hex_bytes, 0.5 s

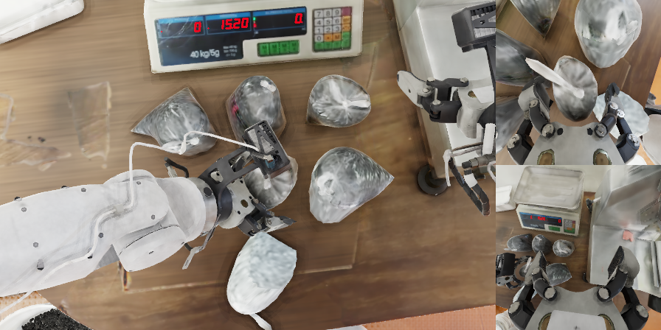R 233 597 254, -21 58 79, 97 0 26, 119. L 33 815 142, 65 71 27, 48 -11 -87, 103. Camera 875, 0 98 22, 100 0 0

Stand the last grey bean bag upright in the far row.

80080080080080080001B80080B8087F8803800251
